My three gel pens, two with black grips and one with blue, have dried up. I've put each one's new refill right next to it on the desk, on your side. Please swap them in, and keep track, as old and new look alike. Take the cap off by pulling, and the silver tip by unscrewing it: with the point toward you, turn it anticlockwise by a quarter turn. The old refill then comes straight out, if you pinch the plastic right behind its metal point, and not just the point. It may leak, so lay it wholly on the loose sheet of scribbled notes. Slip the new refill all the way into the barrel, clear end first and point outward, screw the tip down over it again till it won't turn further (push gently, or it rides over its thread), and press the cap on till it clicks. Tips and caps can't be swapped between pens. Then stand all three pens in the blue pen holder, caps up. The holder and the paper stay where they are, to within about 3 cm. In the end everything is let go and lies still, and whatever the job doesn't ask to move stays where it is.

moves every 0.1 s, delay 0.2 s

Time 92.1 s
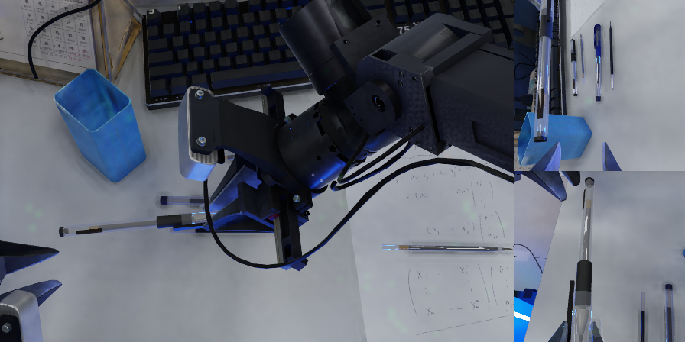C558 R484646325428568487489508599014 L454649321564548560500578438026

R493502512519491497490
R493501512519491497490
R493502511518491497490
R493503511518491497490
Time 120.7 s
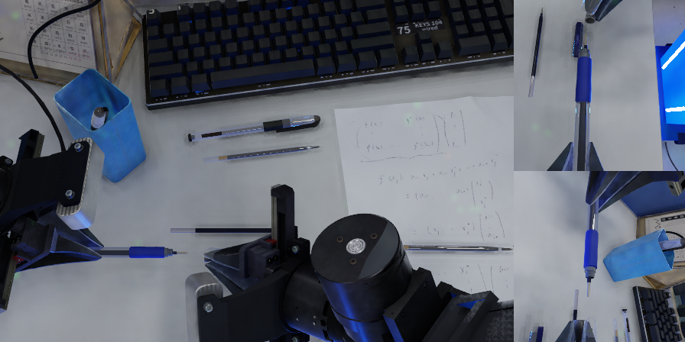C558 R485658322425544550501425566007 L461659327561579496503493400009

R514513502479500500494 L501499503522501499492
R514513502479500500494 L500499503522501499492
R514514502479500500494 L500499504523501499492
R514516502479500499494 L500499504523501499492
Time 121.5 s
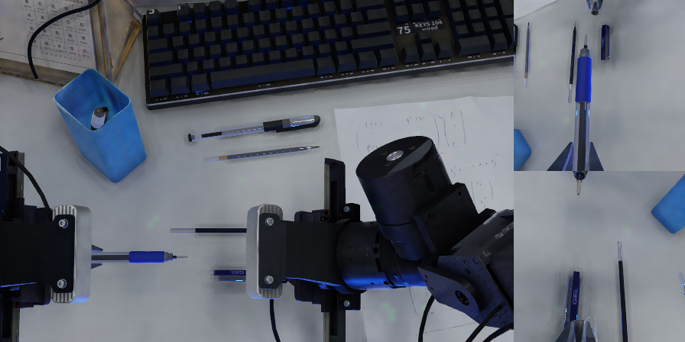C558 R496668325426563523502468595007 L462657327563570534502542409009

R514515499479500499494 L500496505524501500492
R510515498485499499494 L500496504524501500492
R506515497490499499494 L500495505524501500492
R503510498496499500494 L500496505516501500492
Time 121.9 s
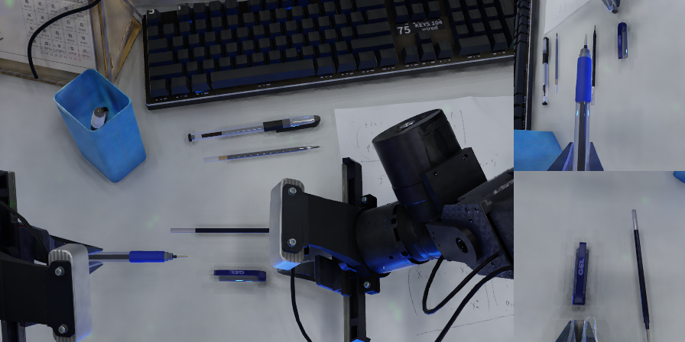C558 R501673326426567507502492600007 L462656327564558551502565424009

R500505498 L500495504508501500492
L500497502503500500492
hold
R501500499499500500514
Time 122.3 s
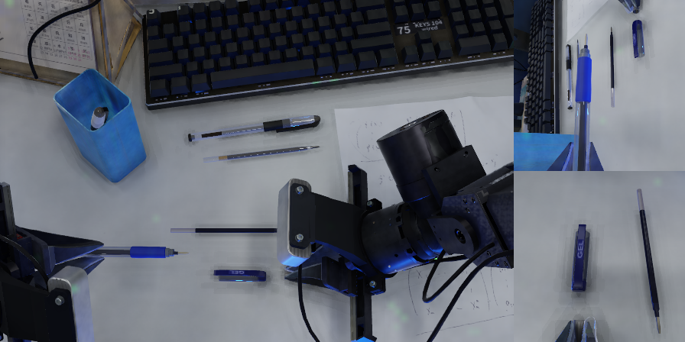C558 R502677325426568503502498600007 L462654328565548559501577436009

R501501499499500500514
R501501499499500500511
hold
hold
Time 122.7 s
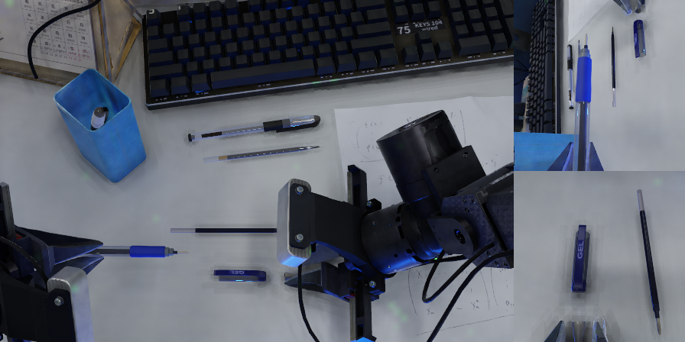C558 R501677325426567503502498600019 L462654328565548559501577437009

hold
hold
R496486498
R491472497
R488466499
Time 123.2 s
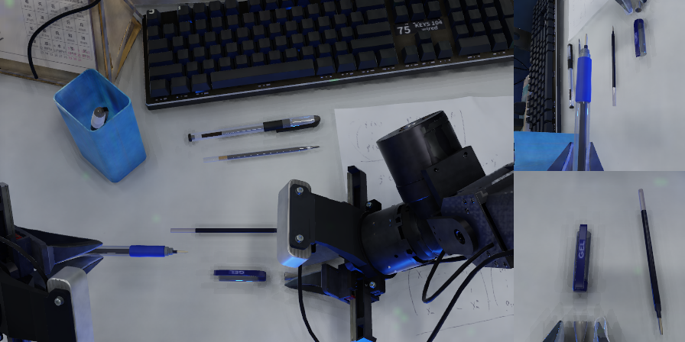C558 R502677325426568502502499600020 L462654328565548560501577437009

R481470498
R477476496
R474476495
R483482499
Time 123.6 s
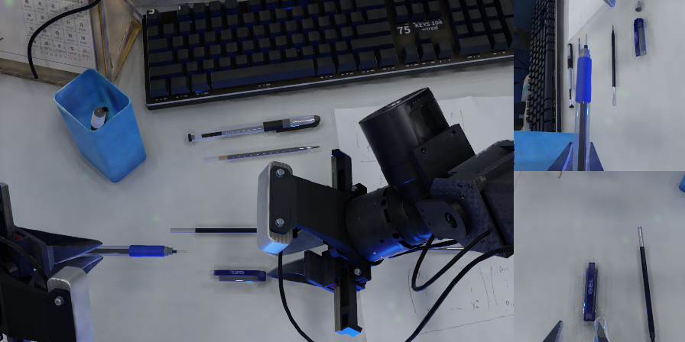C558 R496666324426567501501499600020 L462654328564548560501577437009

R488486500
R488487501
R486485500
R488486500
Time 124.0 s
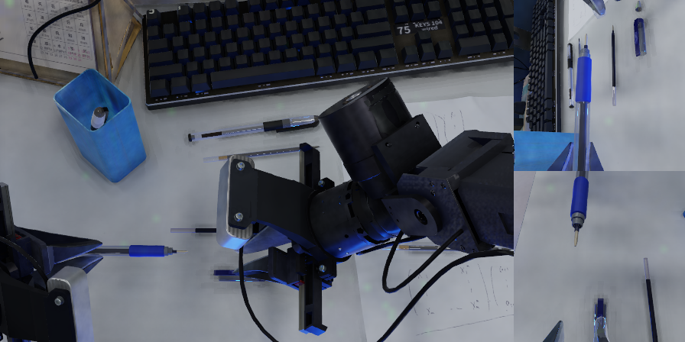C558 R489661322426568501501500600020 L462654328564548560501577437009

R491489501
R492489502
R493490502
R493491502
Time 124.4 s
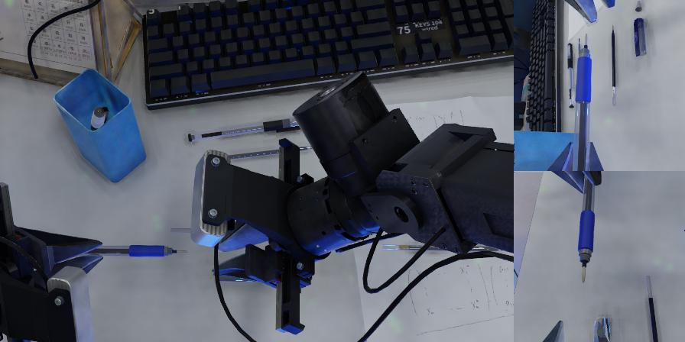C558 R485658321426568501501500600020 L462654328564548560501577437009

R493491501
R494491502
R496493502
R498495503
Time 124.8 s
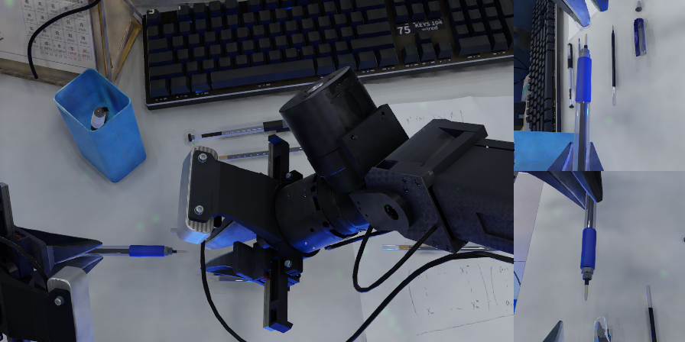C558 R483656321426568501501500600020 L462654328564548560501577437009

R499496503
R499496503
R499496503
R499496503
R498496502
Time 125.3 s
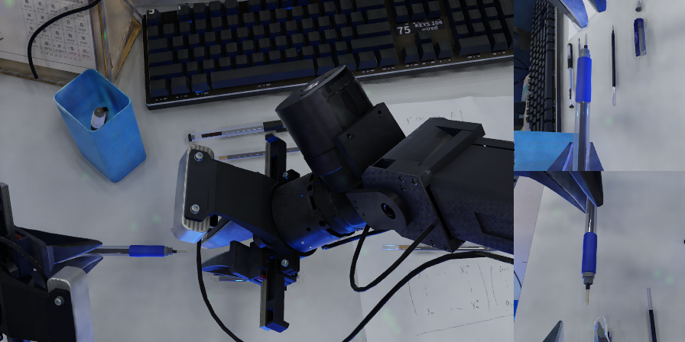C558 R483656321427568501501500600020 L462654328564548560501577437009

R499496501
R499497501
hold
hold
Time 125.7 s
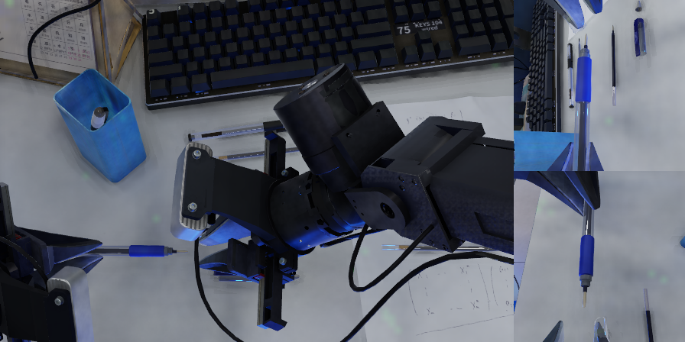C558 R482655321427568502502499600020 L462654328564548560501577437009

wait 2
R492501500499500500493
R483502501500499500493
R485505500
R493507500
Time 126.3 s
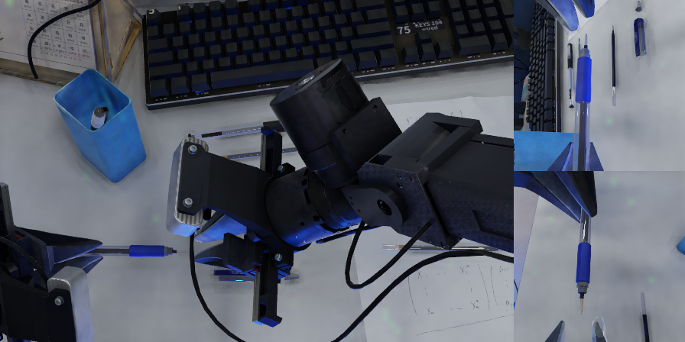C558 R480654322426567503502498600016 L462654328564548560501577437009

R498504502
R499503501
R500503500
R500503500
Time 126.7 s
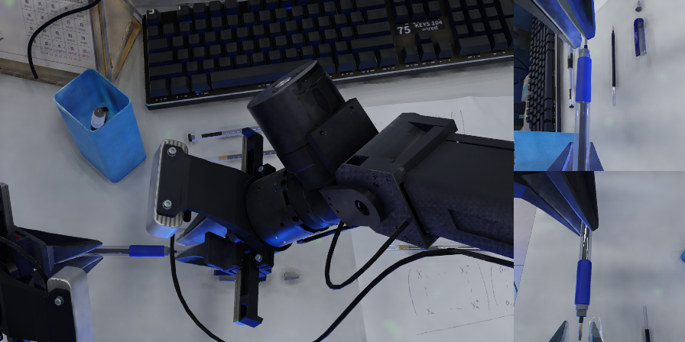C558 R478654322426568502501498600014 L462654328564548560501577437009

R500503500
R500503500499500499487
R500502500499500500487
hold
hold
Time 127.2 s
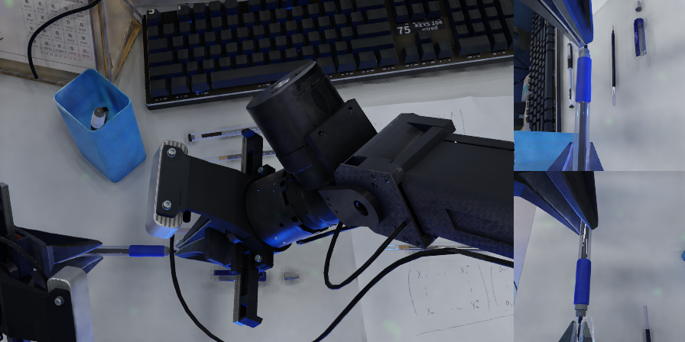C558 R478655322426568502501498600002 L462654328564548560501577437009

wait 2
R510500500
R519500500
R530500497
R537499497
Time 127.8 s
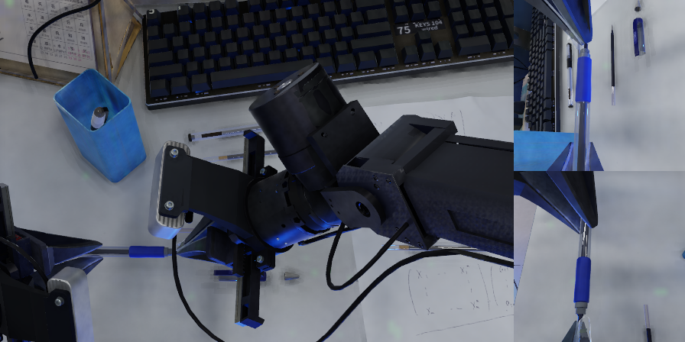C558 R479655322426567501501499600001 L462654328564548560501577436009

R533499498
R532499498501499499500
R533499498
R531499498
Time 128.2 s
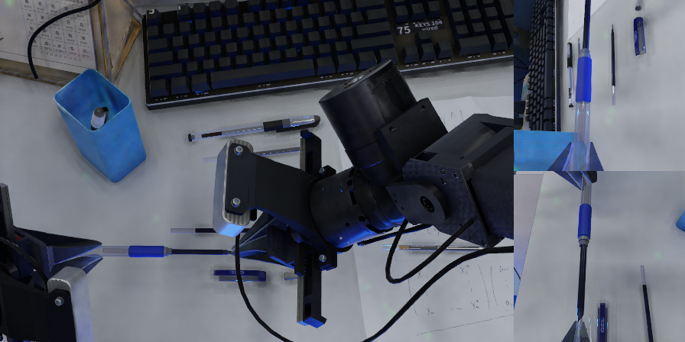C558 R491655322426567501502500600001 L462654328564548560501577437009

R518499497
R514499497
R516499498
R516498497
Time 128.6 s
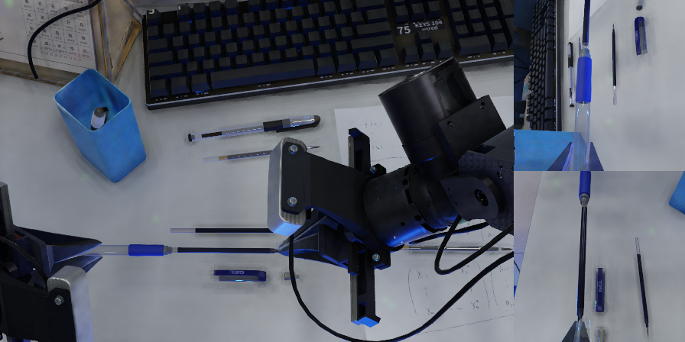C558 R501655322427568502502500600001 L462654328564548560501577437009

R513499497
R510499497
R509498496
R508498496
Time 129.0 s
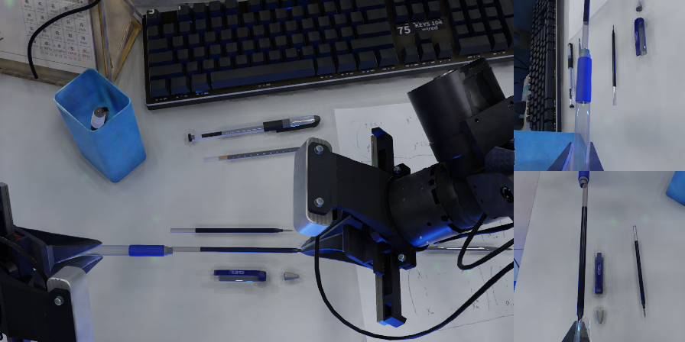C558 R506656322427568503503499600001 L462654328564548560501577437009

R508498496
R508498496
R506498497
R502498497
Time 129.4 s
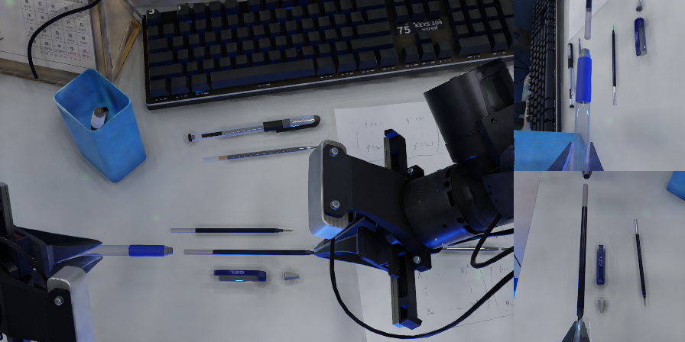C558 R509656321427568502502499600001 L462654328564548560501577437009

R500498497
R500498497
R500498497
R500498497
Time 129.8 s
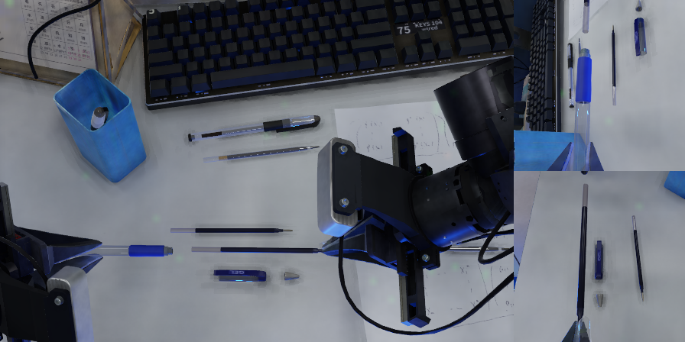C558 R510656322427568502502499600001 L462654328564548560501577437009

R500498497
hold
hold
hold
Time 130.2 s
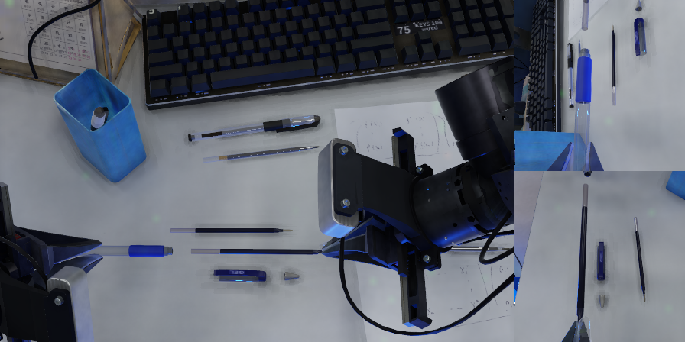C558 R510655321427568502502499600001 L462654328564548560501577437009

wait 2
R514504505
R528508510
R532510512
R531512510
R532511510
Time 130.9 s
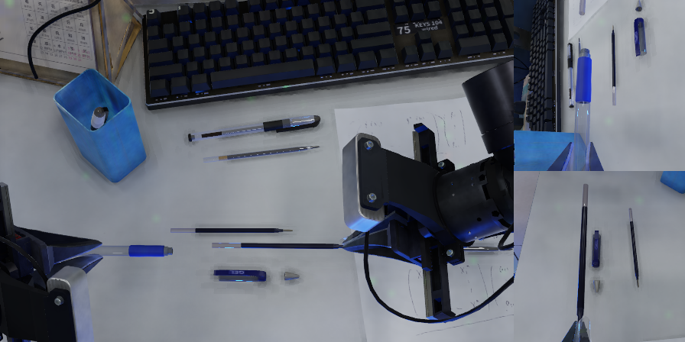C558 R517656323426568503503499600001 L462654328564548560501577437009

R529509509
R531510510
R532510511
R531510510
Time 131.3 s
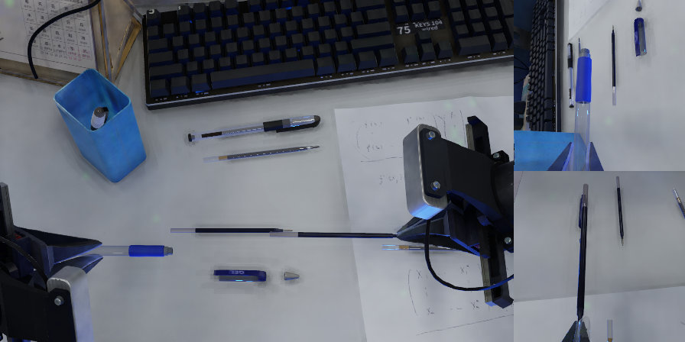C558 R529660327426568502502499600001 L462654328564548560501577437009

R531513510500499499500
R531515510
R528515509
R527517509500500499500
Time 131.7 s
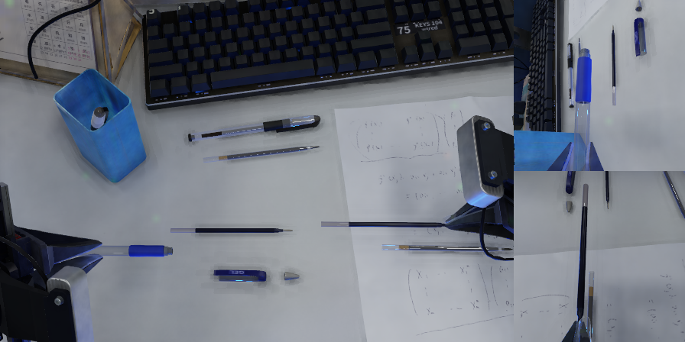C558 R541664332427568502502499600001 L462654328564548560501577437009

R526520510500501498500
R521518508
R513516504
R507516501
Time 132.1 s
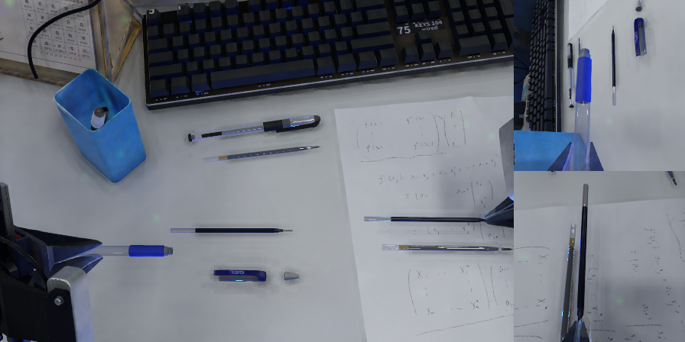C558 R551670336428569504504498600001 L462654328564548560501577437009

R504513500
R502509500
R502505500499500499518
R501504499499500499518
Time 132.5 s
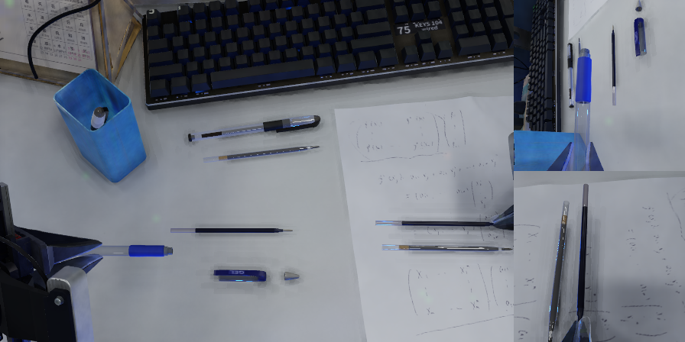C558 R553674337428569504503498600001 L462654328564548560501577437009

R501503499498500499513
R501503499
R501503499
R501503498
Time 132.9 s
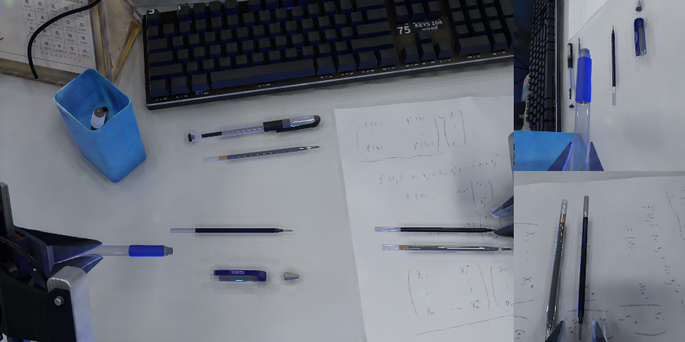C558 R554674337428569504503498600018 L462654328564548560501577437009

R501502499
R499486499
R497471499500500499500
R497472500
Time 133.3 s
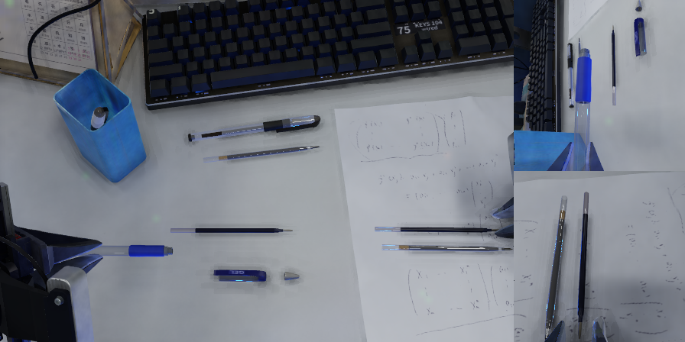C558 R554675337428570503503499600018 L462654328564548560501577437009

R483486500
R469497498499500498500
R461498500
R463497503501501498500
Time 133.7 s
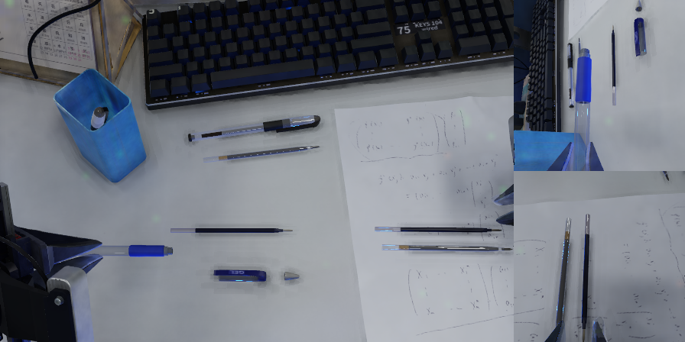C558 R551668337429570503503499600018 L462654328564548560501577437009

R463498503500501498500
R463497504
R461496504501501498500
R462496505
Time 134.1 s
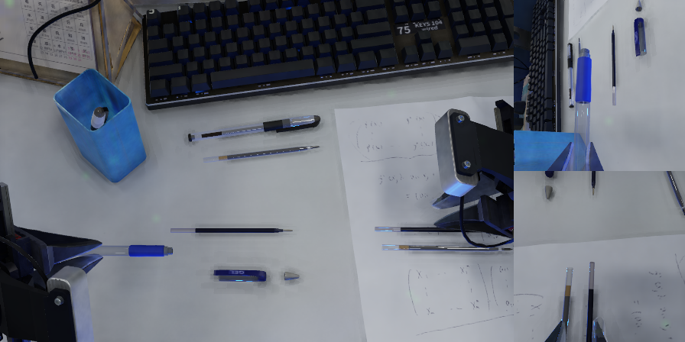C558 R536668336431572501501500600018 L462654328564548560501577437009

R462497505501501498500
R462498504
R461499504501501498500
R462498504501501498500
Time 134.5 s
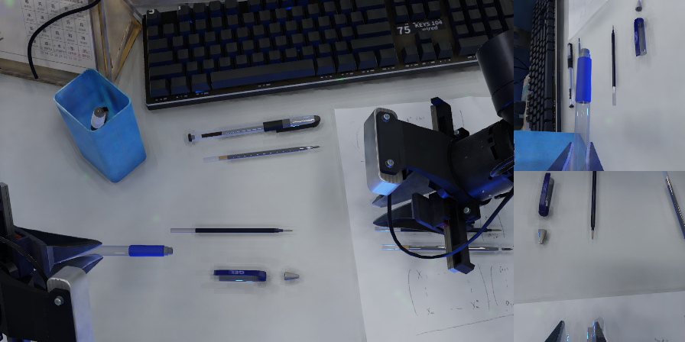C558 R521667337433574501500499600018 L462654328564548560501577437009

R462498504
R462499504501501498500
R464500504
R475499504
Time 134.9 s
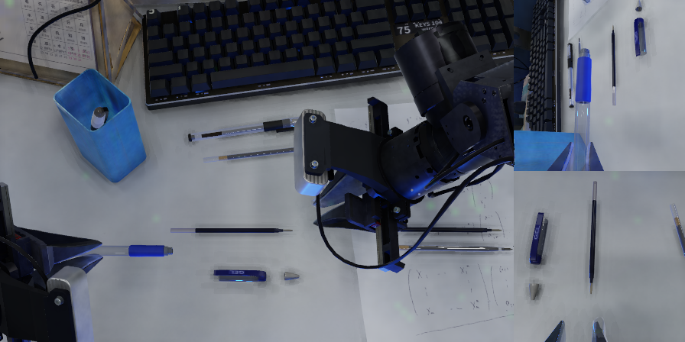C558 R505668337436577500500499600018 L462654328564548560501577437009

R481503504 L500500500501501501492
R483505505
R483505504
R484503503
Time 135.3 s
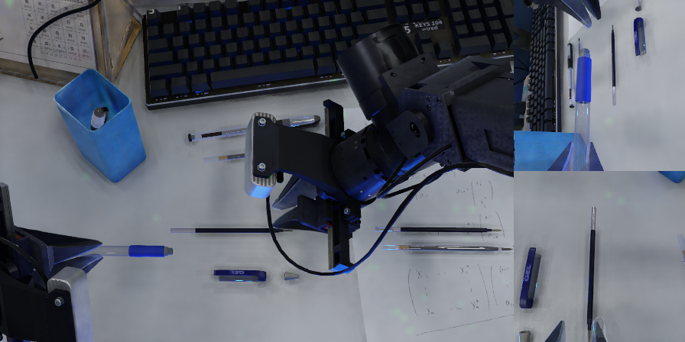C558 R498669337437577500500500600018 L462654328564548560501578437009

R487501504
R489501504
R490500504
R490500504
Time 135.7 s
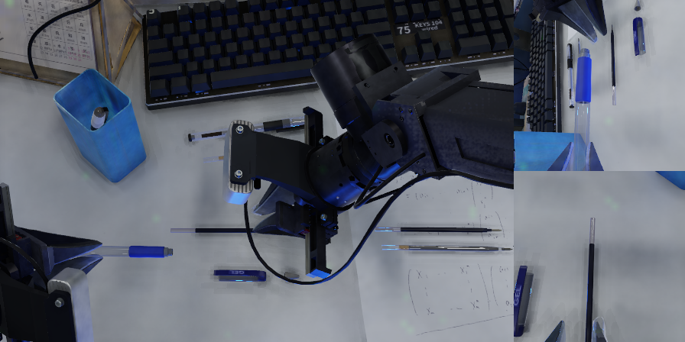C558 R493671337437578500500500600018 L462654328564548560500578437009

R490500504
R491500504
R493499503
R495498503
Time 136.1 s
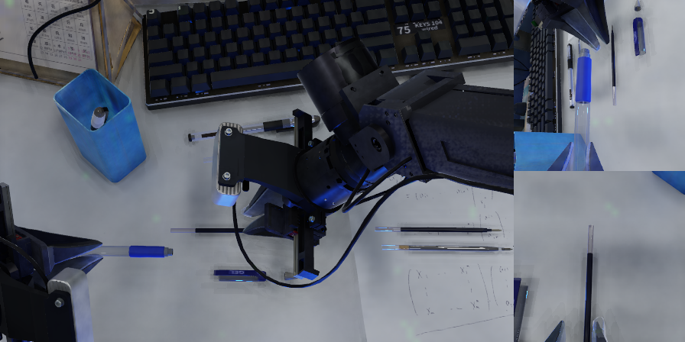C558 R491673338437578500500500600018 L462654328564548560500578437009

R496497504
R497497504
R497497503
R498497503
R498498502
R499498502
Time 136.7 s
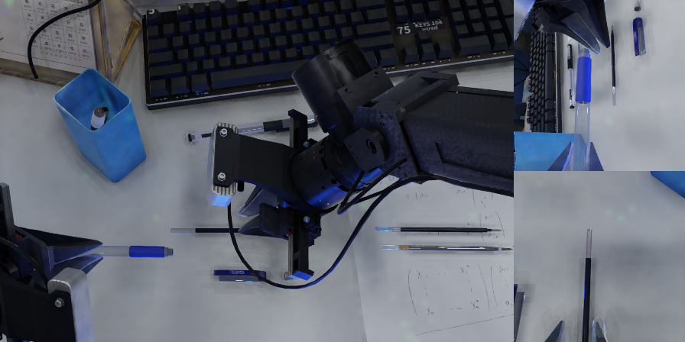C558 R490673338437577501500499600018 L462654328564548560500578437009

R499499501
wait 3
R499509500
R499519500
R500519499
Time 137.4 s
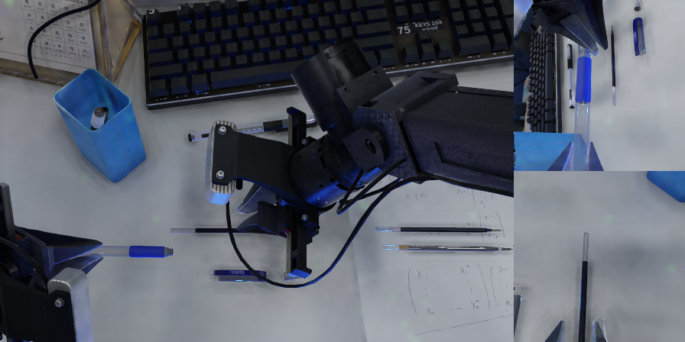C558 R489673339436577502501498600018 L462654328564548560500578437009

R501512498
R500503500
R501503499
R501503498
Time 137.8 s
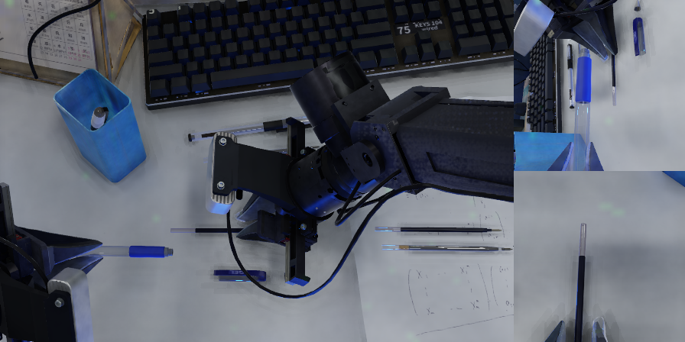C558 R489677339436577502501498600018 L462654328564548560500578437009

R501503498
R501503498
R501503498
R501502499499500499482
R500501500499500499482
R501501500499500499493
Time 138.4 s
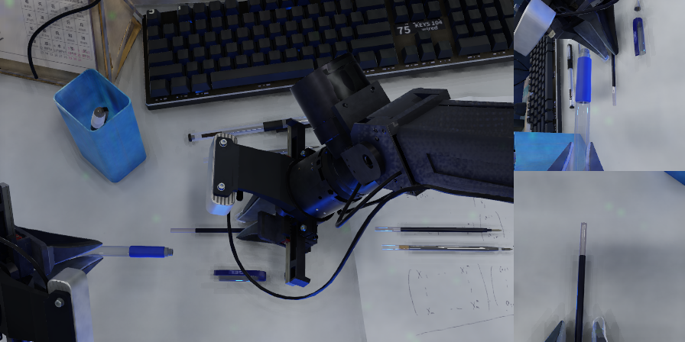C558 R489678339436577502501498600007 L462654328564548560500578437009

hold
R501501499
hold
R506482493
R510464487
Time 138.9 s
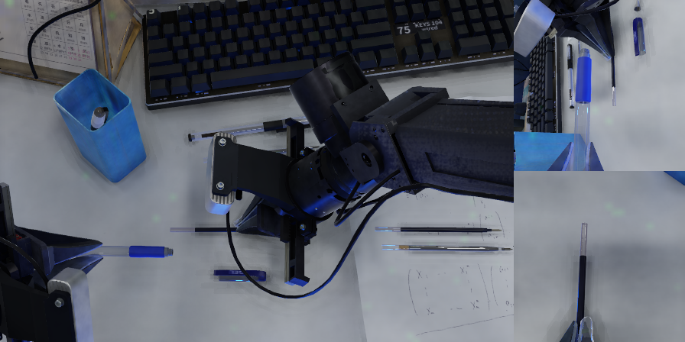C558 R489677339436577502501498600003 L462654328564548560500578437009

R517453476
R521454468
R525461462500501501498
R525462462
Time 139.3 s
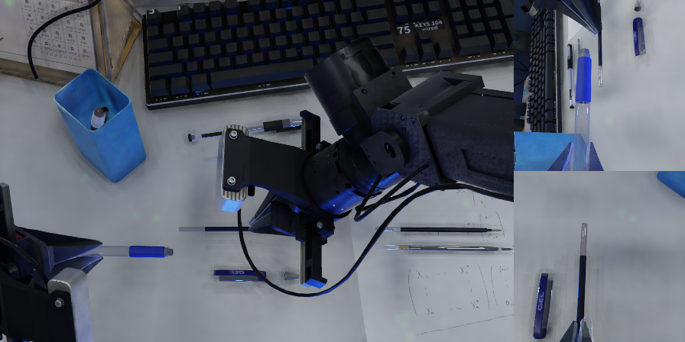C558 R495664330437578501501499600003 L462654328564548560500578437009

R510474478
R497489492
R492499499
R491498501
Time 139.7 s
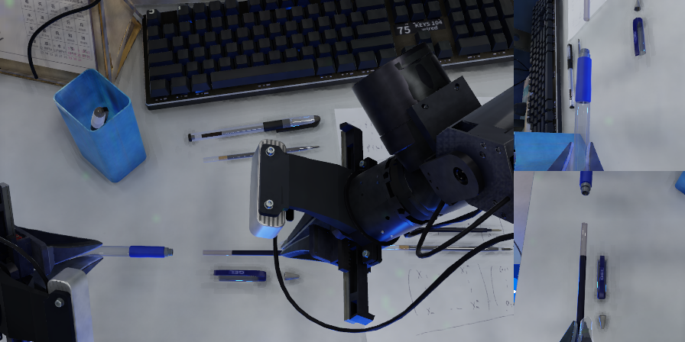C558 R501655321437578502502499600003 L462654328564548560500578437009

R490496503
R490496503
R493496503502500502498
R495496503502500502498
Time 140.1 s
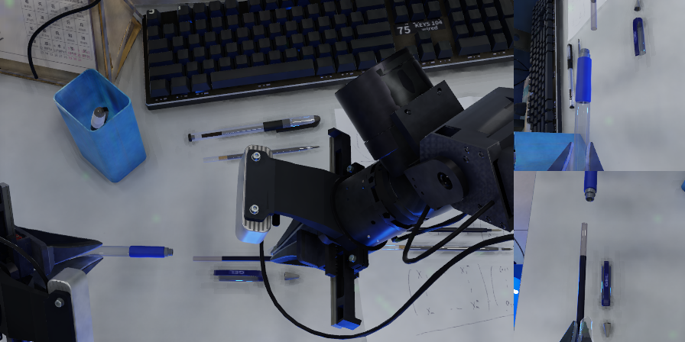C558 R498655320438578501502500600003 L462654328564548560500578437009

R496496503
R497496502
R497496502
R497497502
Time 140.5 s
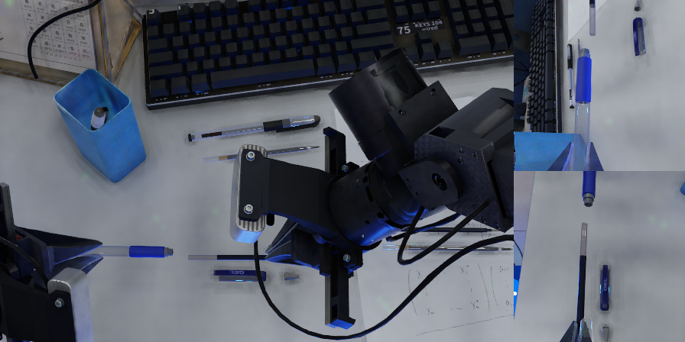C558 R498655320438578502502499600003 L462654328564548560500578437009

R498497502
R499498501
R499498500
hold
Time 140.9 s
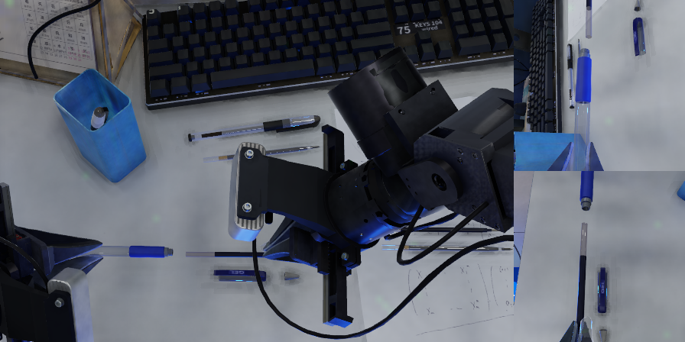C558 R497655321437578502502498600003 L462654328564548560500578437009

hold
R498499500
R496500500
R494500500
R494501500
R495502500
R496502500
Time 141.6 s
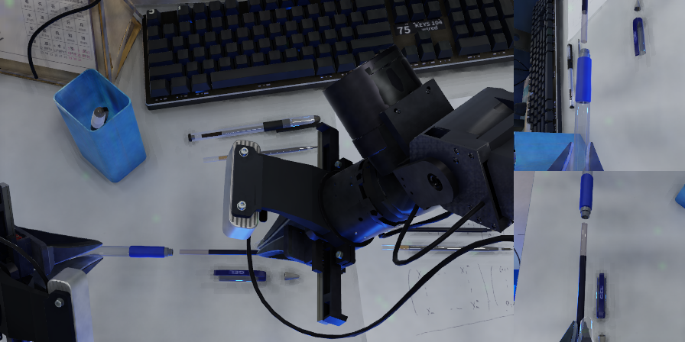C558 R496654321436577503502498600003 L462654328564548560500578437009

R498502500
R499503501
R499503501
R498503501
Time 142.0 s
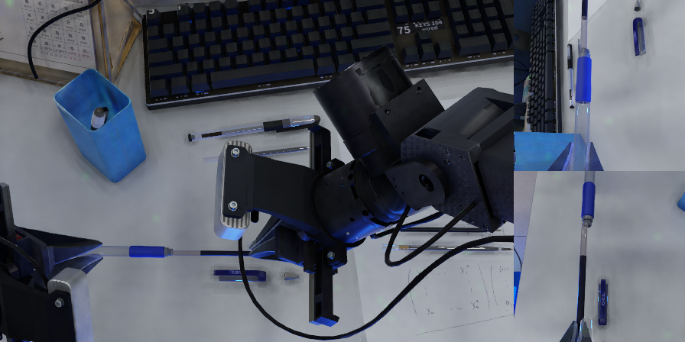C558 R494654321436577502501498600003 L462654328564548560500578437009

R499502501
R500503501
R501503501
R501503501
